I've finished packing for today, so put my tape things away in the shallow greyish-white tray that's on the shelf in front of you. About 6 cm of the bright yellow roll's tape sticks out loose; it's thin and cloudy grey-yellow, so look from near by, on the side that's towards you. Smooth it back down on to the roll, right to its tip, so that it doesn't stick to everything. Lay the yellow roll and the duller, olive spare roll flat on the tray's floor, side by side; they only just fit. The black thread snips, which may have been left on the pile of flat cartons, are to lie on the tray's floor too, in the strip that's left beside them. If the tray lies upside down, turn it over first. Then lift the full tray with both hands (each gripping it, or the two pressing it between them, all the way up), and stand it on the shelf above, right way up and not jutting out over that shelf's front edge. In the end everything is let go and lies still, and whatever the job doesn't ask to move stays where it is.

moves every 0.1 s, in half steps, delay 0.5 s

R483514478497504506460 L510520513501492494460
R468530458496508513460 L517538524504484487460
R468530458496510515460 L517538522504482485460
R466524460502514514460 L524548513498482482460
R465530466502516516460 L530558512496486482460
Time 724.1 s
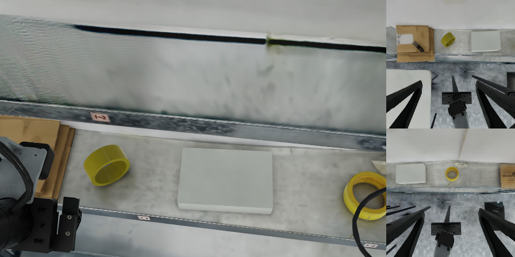C558 R576647296504587549599501490098 L440647308504589546599501488098

R461538463499518520472 L536574513491486479472
R468530474500516516488 L528558510492488483488
R471530492502520518500 L529556508492488483500
R472532504504522518500 L534560514493490481500
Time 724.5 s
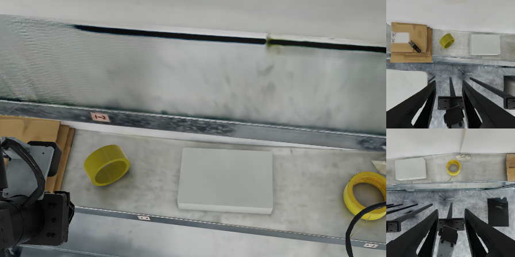C558 R573652290502589546599505486038 L442653312506588547600497493038

R475536511504528518500 L540572513491490479500
R483528508504528514500 L535558507493490481500
R479534521500524514500 L535556507493490481500
R473542538500520516500 L538562513493490479500
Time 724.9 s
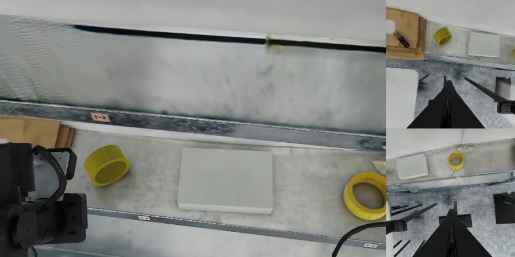C558 R568657284499589545597511480000 L447664314510589544599489499000

R466554547498518518500 L544572512491490477500
R476542533496518515500 L535558507489492481500
R474544532494516515500 L537556507487492480500
R467546541496514517500 L540556515489492479500
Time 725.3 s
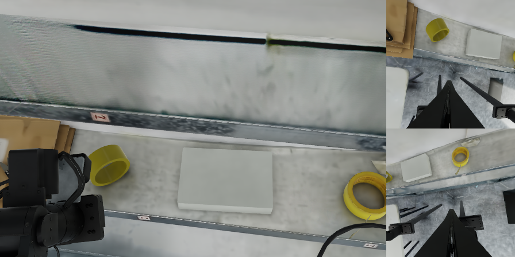C558 R562663286495588547595519474000 L451675317515590541598482504000

R460556546494512517500 L547566516487492478500
R470544532494512515500 L537552507487492481500
R470544532494512515500 L537540517489492479500
R465544541496512517500 L541532535491492479500
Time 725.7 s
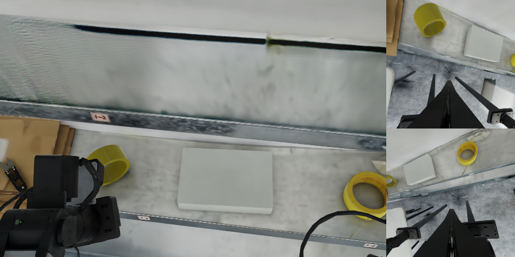C558 R557671292490588547592526471000 L456685319520590539596474509000

R458556548494510519500 L546536542489492477500
R469542528494508515500 L536526526489494481500
R471540528492508515500 L537520533487492481500
R467538543494508519500 L543520551487492480500
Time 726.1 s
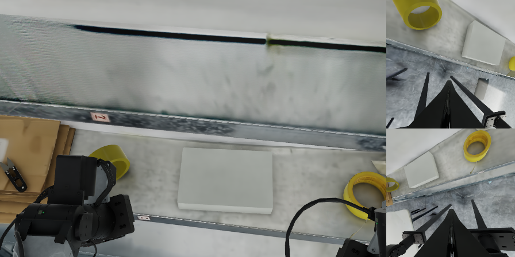C558 R551678299485588545589532467000 L461695323526590536593467514000

R460548552492508519500 L549524568485492478500
R464548551490508519500 L549512580489490477500
R469534557493510521500 L550502586493490477500
R474522564495510521500 L550498590493490477500
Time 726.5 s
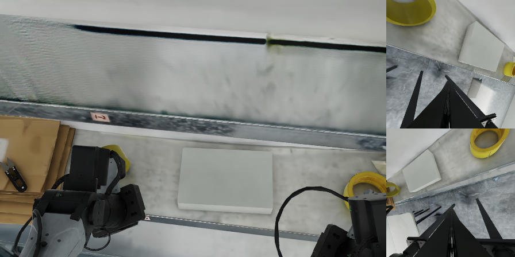C558 R547687306482588544586536463000 L466701329532589532590461520000

R479512551496508519500 L542494571495492480500
R482508563498510518500 L532504558498494482500
R484504579499512520500 L525512549498494482500
R486514589497512521500 L521522552496494482500
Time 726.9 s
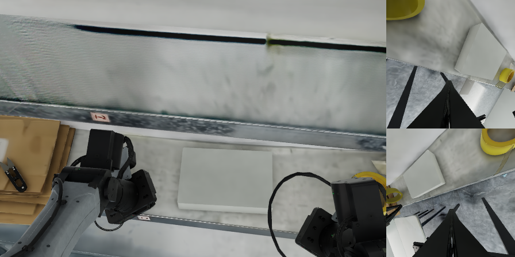C558 R542694315477588542581541459000 L471708338537590525585457529000

R487508566496510517500 L517514540498496486500
R489504570498510516500 L514498528501498490500
R488500578500510518500 L509484523505498491500
R491504584502512518500 L509482523505498493500
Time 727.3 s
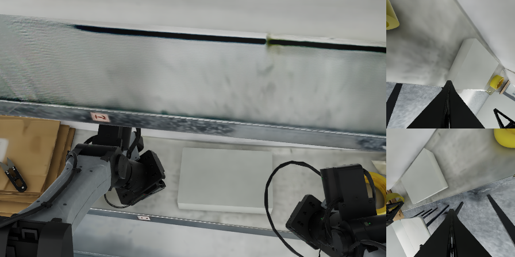C558 R539701323473588538577544454000 L476711347542588522580452535000

R491506570500510516500 L507484519505500493500
R493496553502508514500 L507484519505500493500
R494496547504506512500 L504488516505500495500
R495498541504506512500 L501494510
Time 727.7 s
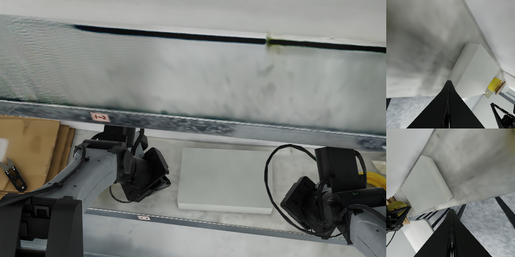C558 R538706333469588535572546448000 L478715350545587520578450538000

R495502539504506512500 L499500504
R497502535503506510500
R496500533503506510500
R496496533503504508500
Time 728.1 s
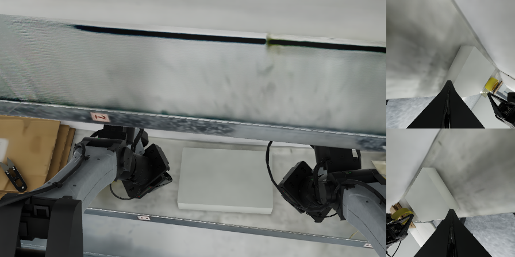C558 R537710341466588534567548444000 L479714352547585522577448538000

R499496534503504508500
R499496534505504507500
R500494530505504507500
R499490524505504507500
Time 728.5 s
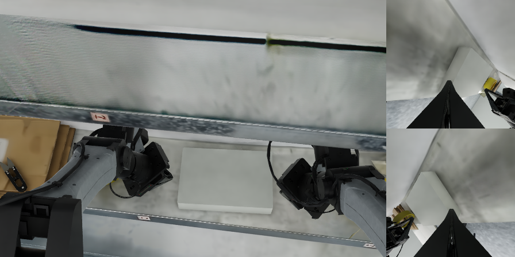C558 R537713343464587534565549442000 L479713353548585522576447537000

R499486524505504507500
R497486525507502505500
R497486523507502505500
R499486522507502505500
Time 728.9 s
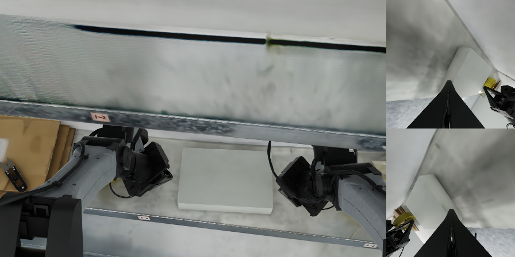C558 R537715345463587533563550440000 L479713353548585522576447537000

R500490516
R499494510
R499498504
hold
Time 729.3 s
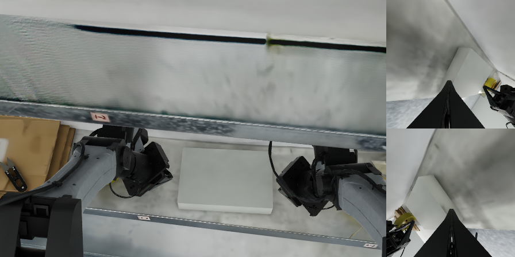C558 R537715346463586534562550440000 L479713353548585522576447537000

hold
hold
hold
hold
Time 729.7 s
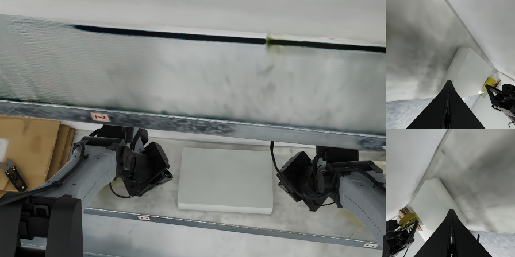C558 R537714348461585536561553441000 L479713353548585522576447537000

R496512499498500498500 L506512497498500500500
R493524495 L509524493
R491532493496498499500 L513532488494502501500
R492534487494498499500 L511538478490502501500
R493534481492498497500 L511540474488502502500
R491530479492498499500 L513534474490502501500
R490526483496498499500 L513532476492502503500
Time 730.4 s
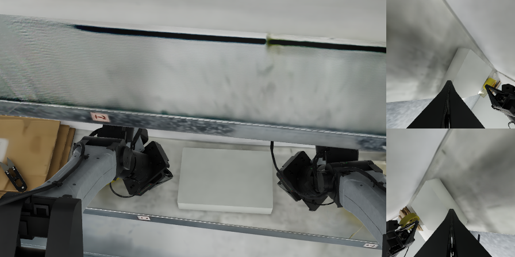C558 R537714349461585537560553441000 L479713354548584524576446537000

R490526489 L513530480494502503500
R490526489496500499500 L512532482494502503500
R490526487 L510532481494502503500
R492520485 L507530477492502503500
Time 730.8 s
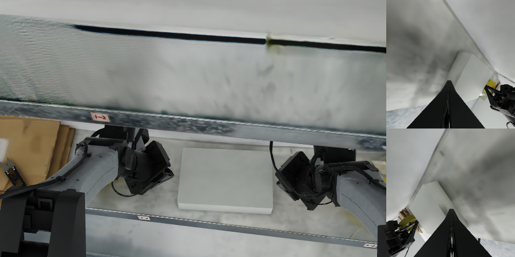C558 R537717350461585537560553441000 L479716355548584524575446538000

R494518483 L505526473490502503500
R496516484 L506526471490502503500
R496516482 L506526471490502503500
R496516484 L505524473492502503500
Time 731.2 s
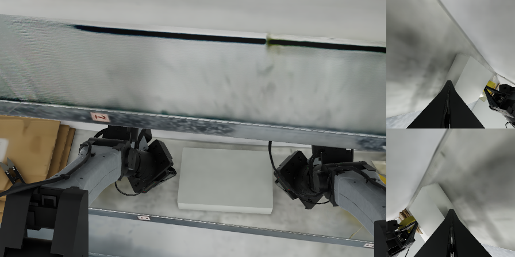C558 R536718352461584538560555441000 L480717357549583526575445537000

R496516484 L503520477492502503500
R500514486 L500512488
R501510490 L501506494
R501506496 L499504494
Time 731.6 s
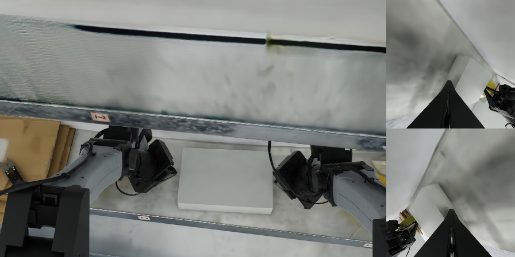C558 R535719352461584538560555441000 L481717357549583526575445537000

L499502494
L499502496
hold
hold
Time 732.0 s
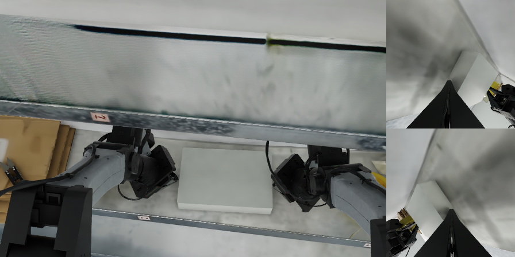C558 R535720350461584536560553441000 L481720355548585523576447538000

hold
R487476510506498503500 L513478508505502495500
R474454520513494506500 L526458517511506490500
R460450519514492512500 L540454513510508487500
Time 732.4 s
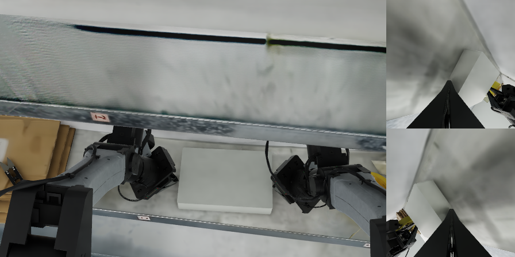C558 R535721350461585536560553440000 L481720354548585522576447538000

R450446519514488516500 L550450510512510482500
R442442516515486518500 L555446507512512480500
R433440511515482522500 L563444506511516476500
R437428498521478534500 L556432493513516464500
R443416481526472545500 L548420482515518450500
R443404463527468555500 L544404470516520437500
R444394457528464559500 L542390466519524433500
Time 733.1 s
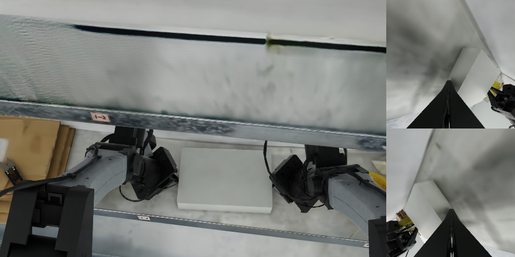C558 R534721350462585537561553440000 L482720354547585522576448538000

R446390457528462559500 L540382470521524433500
R450392454528462559500 L538380469521524433500
R453392452528460557500 L534380467521526433500
R455392448526460557500 L530382466519526433500
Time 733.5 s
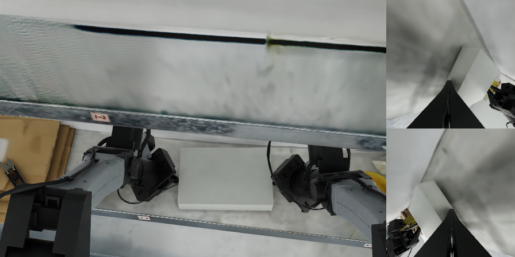C558 R534718350458580543558560445000 L482719353552582524573443537000

R457394447524460557500 L528382466520526435500
R458396445524460557500 L526384464520524435500
R460402443518460556500 L525386462518524435500
R460406439514460557500 L525390460516526435500
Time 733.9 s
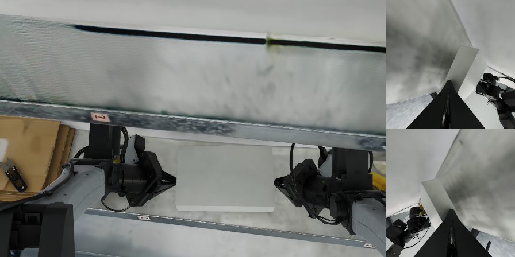C558 R534709347440564548546577456000 L482710349570566526558426533000

R459420449548450526500 L526406466555538458500
R461436453582444495500 L525420473596546481500
R462446461615438471500 L525434476631552497500
R463450465634436458500 L525440478650556506500
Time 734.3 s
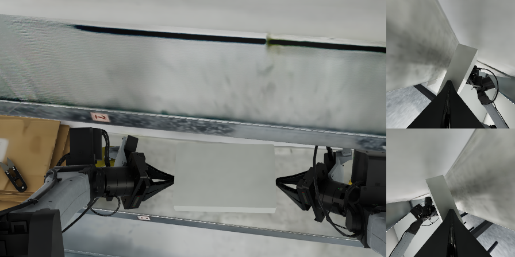C558 R533700343425545549532589468000 L482702346585547525540413529000

R463450467645434453500 L526442480659556509500
R464452469651434450500 L526444480663556513500
R466452468653434449500 L526446480665556512500
R466454468652436447500 L525448478665556514500
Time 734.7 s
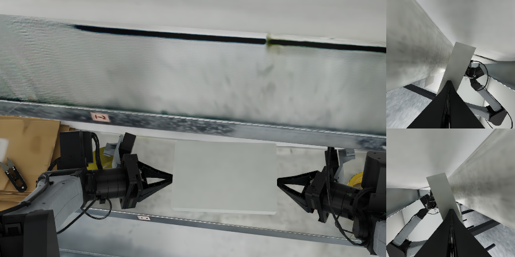C558 R533695340417532546531595490000 L481696344591534523533406507000

R468456470652436447500 L524448481666556516500
R466454470654436447500 L523448479668556516500
R466454470654436445500 L526448480668556516500
R466456470654436445500 L526448480666556516500
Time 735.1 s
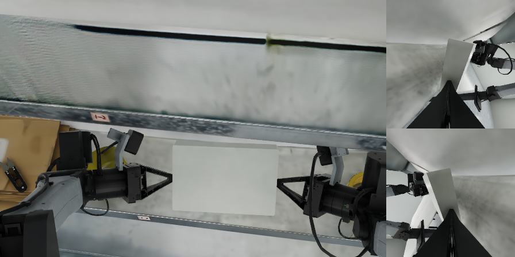C558 R532695340416531545552568551000 L482696344592532523539430440000

R466456470654436445500 L525448478666558516500
R464458471652436446500 L525448478666558516500
R464458471612448465500 L526448482626546507500
R464458471573458484500 L526444486584534497500
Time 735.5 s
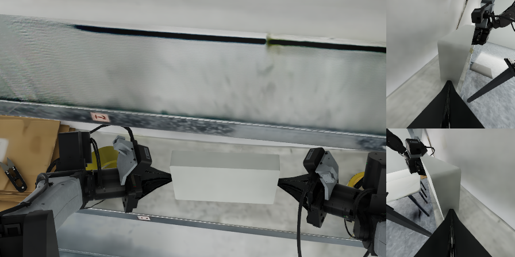C558 R533695340416530545547502588000 L481695344592531523526495404000

R464458471542468498500 L526446486549524489500
R464458471525472505500 L526446486530520486500
R464460471517474508500 L526446484522518485500
R464460471513476510500 L526448484518516483500
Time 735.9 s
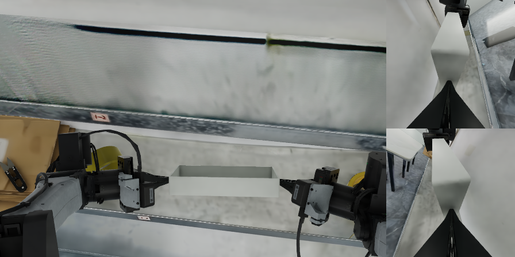C558 R533695340416530545516435574000 L481696343592531523499561421000

R466460470511476511500 L526446486518516483500
R464460469510476511500 L526448484514516484500
R464460471510476511500 L526448484514516484500
R466460470510476511500 L526448484514516484500
